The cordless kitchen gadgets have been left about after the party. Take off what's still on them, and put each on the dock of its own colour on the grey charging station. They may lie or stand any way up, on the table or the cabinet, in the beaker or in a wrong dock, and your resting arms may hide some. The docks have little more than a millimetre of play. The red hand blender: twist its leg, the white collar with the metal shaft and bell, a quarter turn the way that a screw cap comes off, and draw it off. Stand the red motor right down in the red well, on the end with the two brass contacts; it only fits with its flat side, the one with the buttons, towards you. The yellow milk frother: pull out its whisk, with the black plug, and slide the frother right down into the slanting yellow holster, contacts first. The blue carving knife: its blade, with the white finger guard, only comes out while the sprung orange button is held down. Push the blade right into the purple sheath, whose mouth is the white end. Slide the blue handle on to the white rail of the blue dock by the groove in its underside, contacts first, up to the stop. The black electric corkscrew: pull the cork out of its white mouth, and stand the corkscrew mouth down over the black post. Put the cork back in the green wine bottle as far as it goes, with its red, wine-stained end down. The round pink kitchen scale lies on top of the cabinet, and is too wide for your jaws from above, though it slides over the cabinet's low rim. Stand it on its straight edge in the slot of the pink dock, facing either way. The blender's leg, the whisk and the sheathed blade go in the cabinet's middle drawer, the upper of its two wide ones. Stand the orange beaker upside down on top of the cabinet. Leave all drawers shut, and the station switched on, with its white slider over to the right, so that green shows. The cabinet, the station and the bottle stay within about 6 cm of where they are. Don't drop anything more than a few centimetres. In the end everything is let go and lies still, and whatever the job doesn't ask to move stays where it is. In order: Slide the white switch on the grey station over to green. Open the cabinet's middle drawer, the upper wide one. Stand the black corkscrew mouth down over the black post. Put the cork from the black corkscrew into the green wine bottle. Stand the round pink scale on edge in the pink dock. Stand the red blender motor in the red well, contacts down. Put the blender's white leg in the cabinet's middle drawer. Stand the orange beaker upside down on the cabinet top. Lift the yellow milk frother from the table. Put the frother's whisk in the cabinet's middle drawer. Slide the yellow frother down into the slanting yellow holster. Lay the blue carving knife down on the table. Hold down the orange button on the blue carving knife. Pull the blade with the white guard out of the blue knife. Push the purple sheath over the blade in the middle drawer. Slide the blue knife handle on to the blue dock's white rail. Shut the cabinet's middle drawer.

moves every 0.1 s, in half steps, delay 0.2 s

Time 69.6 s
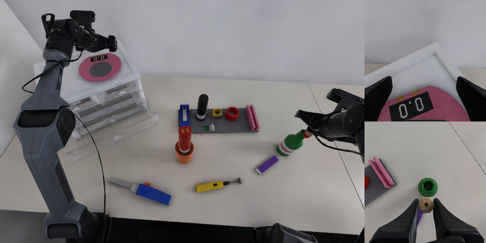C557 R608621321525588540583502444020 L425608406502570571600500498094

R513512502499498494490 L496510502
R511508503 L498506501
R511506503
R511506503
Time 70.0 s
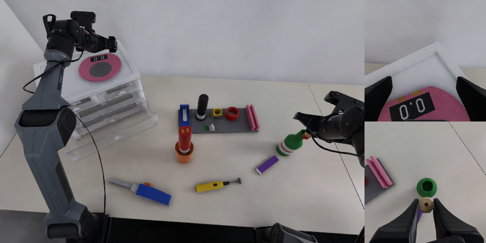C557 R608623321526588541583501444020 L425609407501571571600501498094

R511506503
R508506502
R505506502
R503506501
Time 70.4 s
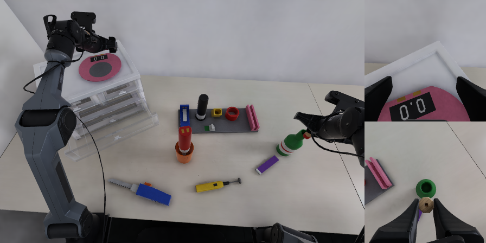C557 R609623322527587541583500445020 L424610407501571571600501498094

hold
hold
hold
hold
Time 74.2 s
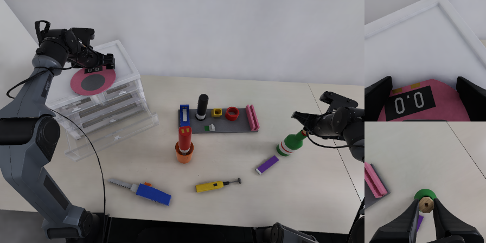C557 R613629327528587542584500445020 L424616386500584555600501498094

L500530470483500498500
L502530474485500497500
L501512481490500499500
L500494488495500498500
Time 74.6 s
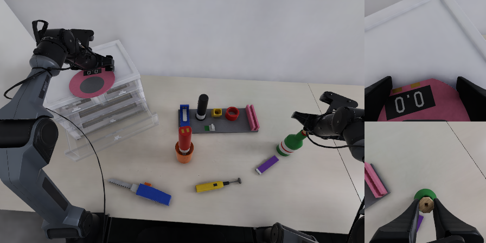C557 R613629327528587542584499445020 L424616384500585553600501498094

L501494490
L502482495502500499500
L502470499509500500500
L501462502513500499500
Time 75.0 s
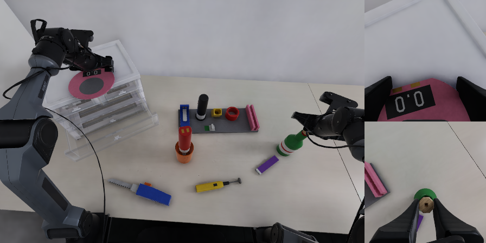C557 R613630327528587541584499445020 L424616383500586551600501498094

L501460502513500499500
L502456504518500499500
L503454505520500498500
L502452508522500499500
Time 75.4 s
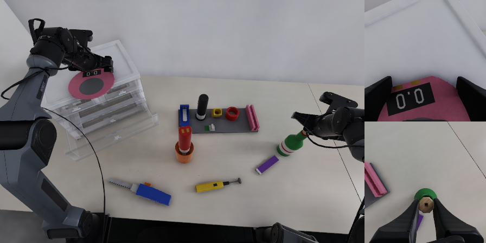C557 R613630327528587541584499445020 L424615381500586551600501498094

L502452508522500499500
L502450508522500499500
L503454510520502498500
L503460510518502499500
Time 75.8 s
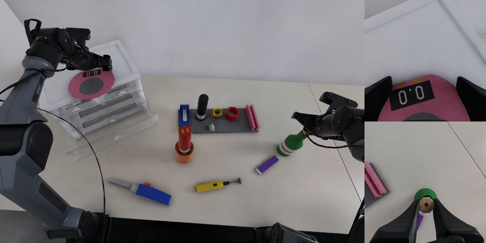C557 R613630327528587541584499445020 L424612381500583555600501499094

L503466510515502498500
L503468510513502499500
L503468510513502499500
L506468511513502499500
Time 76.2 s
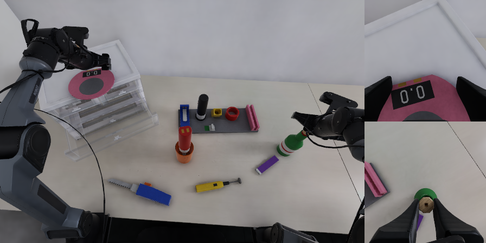C557 R613630327528587541584499445020 L424611381500582557600501499094

L505472509511500499500
L503482505506500499500
L502490504
L502492504
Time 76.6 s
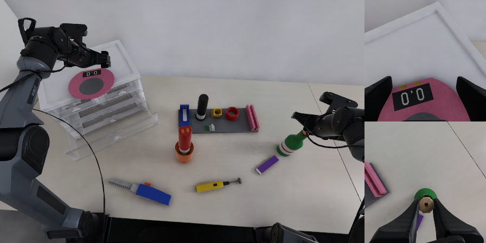C557 R613630327528587541584499445020 L424608382500580560600501499094

L501494502
L501496502
hold
hold
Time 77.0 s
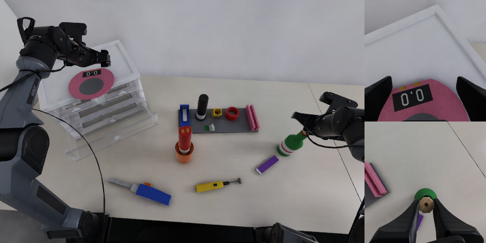C557 R613630327528587541584499445020 L424608382500579561600501499094

hold
hold
hold
R500504500 L506500483505494493460
R499510498 L513500465509488484460
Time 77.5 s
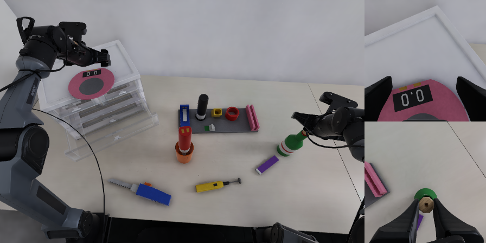C557 R613630327528587541584499445019 L424607382500579561600501499094

R499512498 L518498442512480473460
R499512498 L524496427514476467479
R501506502 L518498446509482475492
R501504502 L520494445508480473500
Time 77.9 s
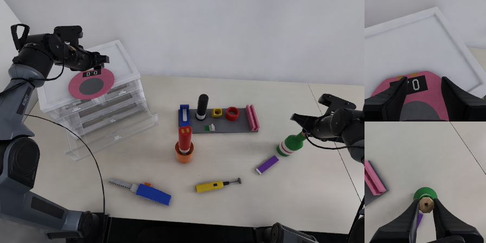C557 R613631326527587540583500445019 L426606374503575567599490507042

L524492436509478470500
L520498450505482477500
L521496452508482473500
L525494450510482469500
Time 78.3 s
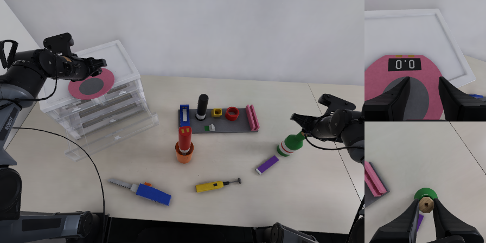C557 R613631327527587541583500445019 L429603364505570572595475517041

L527492449512478464500
L527490453515476460500
L523490460516476459500
L521492463516478459500
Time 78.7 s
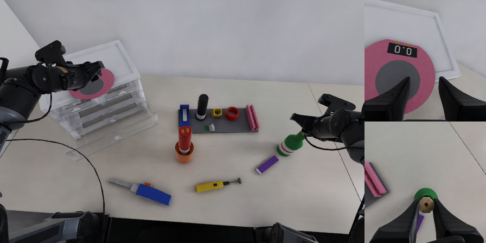C557 R613631327527587542583500445019 L432600357508563577587458525041

L517496465517478461500
L514498467517478461500
L508502466517478461500
L505506463517478461500
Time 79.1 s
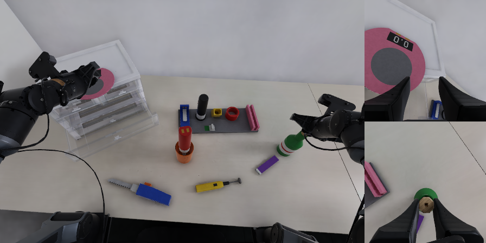C557 R613631327527587542583500445019 L435597351509552585572437530041

L501514465520480462500
L500520466520480462500
L499530473521482463500
L500536479522482461500
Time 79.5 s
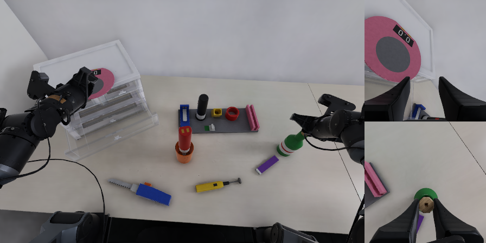C557 R613631327527587542583500445019 L435598345508539592553420530041

L499546487522484461500
L498552492522484461500
L497552495523484462500
L498548496523486467500
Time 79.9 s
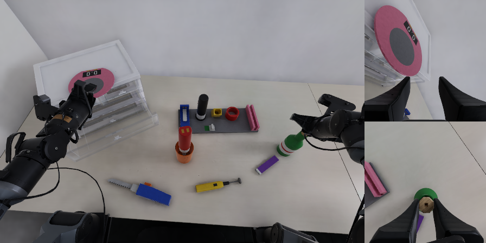C557 R613631327527587542583500445019 L434604342505526596530408523041

L499544498516490480500
L495540498513490479500
L493536499510490481500
L494534501508492482500
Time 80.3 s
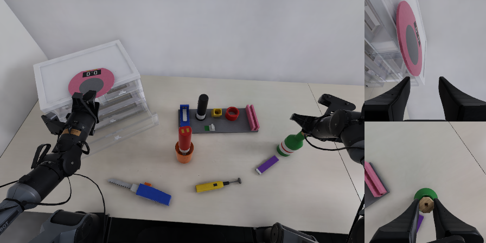C557 R613631327527587542583500445019 L433608341501512599513402512041

L496534500507492484500
L496532505506492483500
L495530507506490483500
L493526508505490484500
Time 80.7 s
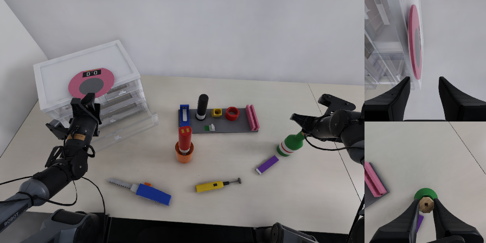C557 R613631327527587542583500445019 L432611342496505600502400505041

L496524505501494490500
L498522501497496495500
L502522499493500499500
L506522499492502502500
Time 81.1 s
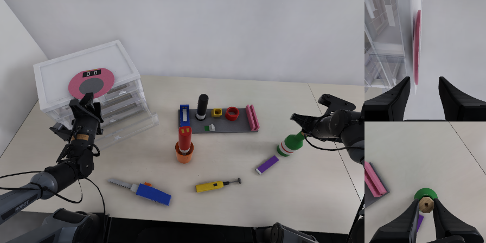C557 R613631327527587542583500445019 L431611343491501600494400500041

L506522499492502502500
L504522500492502502500
L504522500495502503500
L504518498
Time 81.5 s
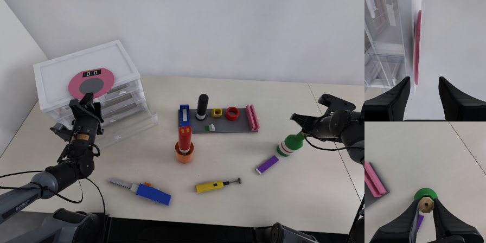C557 R613631327527587542583500445019 L431612343491502600494400501041

L502510499
hold
L502496499
L502496499
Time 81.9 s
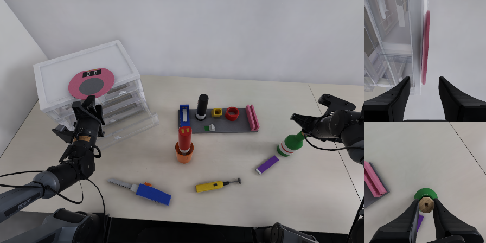C557 R613631327527587542583500445019 L431614343491505600494400504041

hold
hold
hold
hold
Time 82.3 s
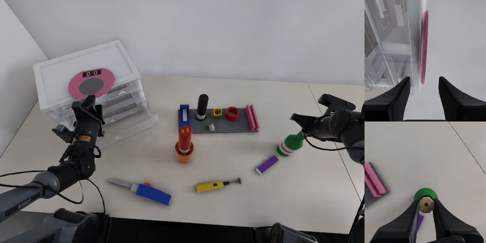C557 R613631327527587542583500445019 L431614343491503600494400503041

R500500500500500500514 L496500518499500503500
R500500500500500500514 L491500537499500507500
R500500500500500500511 L490496549501500506500
R503488510 L491490553
R499466507508498498500 L493488550
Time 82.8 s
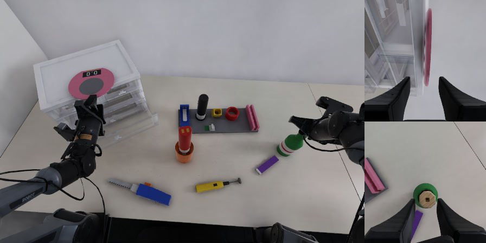C557 R612634325526589538583499445031 L431616347492505600498400505041

R495450498508498498500 L491486546
R491434491506498499500 L492488532
R488424486506498499500 L494488517
R491428491 L493488508503498501460
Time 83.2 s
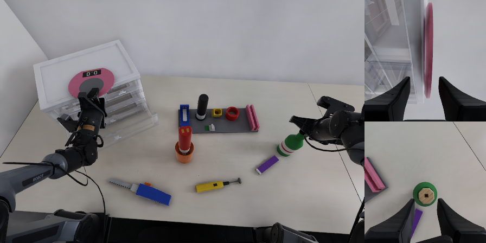C557 R612630324527588539583499445031 L430616354493505600498400505041

R493434495 L494488506504498500460
R496454500 L494488506504498500475
R497470504 L494490506503498501494
R497480504 L495480503500498500494
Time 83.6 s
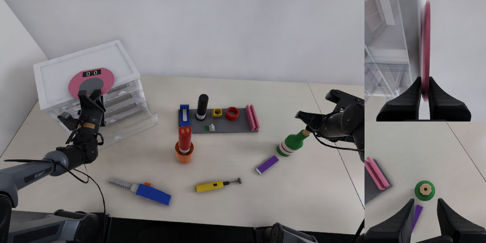C557 R611621322527588539583499445031 L430615354493504600499400504008

R498482505 L495466503500498500494
R498482505 L496456500
R498482505 L496450497
R498484505 L496448497507498501494
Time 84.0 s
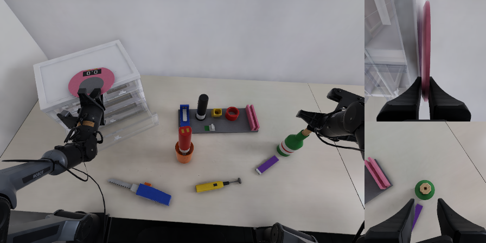C557 R610621322527588539584499445031 L431614355493507600499400507008

R499490503 L495452496507498501494
R501496502 L496462497507498501494
L496464497506498499494
L496462497506498499494
